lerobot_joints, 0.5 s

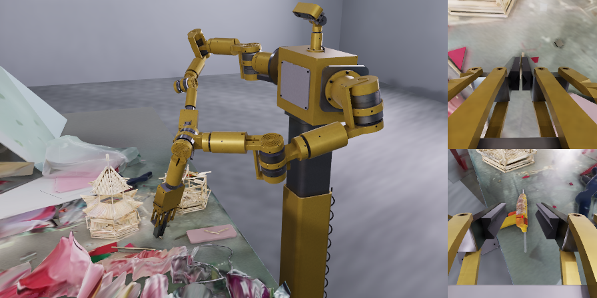R joints -8 15 -19 -108 98 26 -27, 405 -296 89, 30 60 -74, 90 -44 0, 47. L joints 14 78 -18 -31 -83 67 36, 640 201 19, 15 -36 -92, -91 -40 1, 3. Camera 937 1679 869, -32 -88 -34, -94 34 0
{"right_j1.pos": -8.4, "right_j2.pos": 14.6, "right_j3.pos": -19.0, "right_j4.pos": -107.9, "right_j5.pos": 97.6, "right_j6.pos": 26.1, "right_j7.pos": -27.4, "right_grip.pos": 51, "left_j1.pos": 14.0, "left_j2.pos": 78.1, "left_j3.pos": -17.5, "left_j4.pos": -30.9, "left_j5.pos": -83.3, "left_j6.pos": 67.4, "left_j7.pos": 36.2, "left_grip.pos": 3}

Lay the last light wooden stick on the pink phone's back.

{"right_j1.pos": -8.4, "right_j2.pos": 14.6, "right_j3.pos": -19.0, "right_j4.pos": -107.9, "right_j5.pos": 97.6, "right_j6.pos": 26.1, "right_j7.pos": -27.4, "right_grip.pos": 52, "left_j1.pos": 14.2, "left_j2.pos": 72.0, "left_j3.pos": -18.0, "left_j4.pos": -45.2, "left_j5.pos": -80.9, "left_j6.pos": 70.2, "left_j7.pos": 27.4, "left_grip.pos": 0}
